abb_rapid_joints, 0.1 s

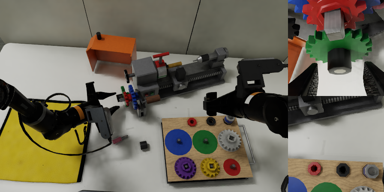R joints 12 66 -43 1 35 0, 300 -246 212, 57 14 -81, 17 -98 -5, 92. L joints -25 122 -35 22 -57 46, 359 70 64, 64 -63 -44, -71 -26 -66, 42. Camera 6 -54 708, 51 3 -86, 6 -100 0
T_ROB_R: MoveAbsJ [11.7,66.0,-43.2,0.8,34.8,-0.2], vmax, fine, tool0;
T_ROB_R: g_MoveTo 91.6;
T_ROB_L: MoveAbsJ [-24.8,121.6,-35.1,21.7,-56.6,45.8], vmax, fine, tool0;
T_ROB_L: g_MoveTo 41.8;

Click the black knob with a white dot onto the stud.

T_ROB_R: g_MoveTo 92.6;
T_ROB_L: MoveAbsJ [-23.8,113.7,-26.5,27.9,-55.5,37.8], vmax, fine, tool0;
T_ROB_L: g_MoveTo 42.2;
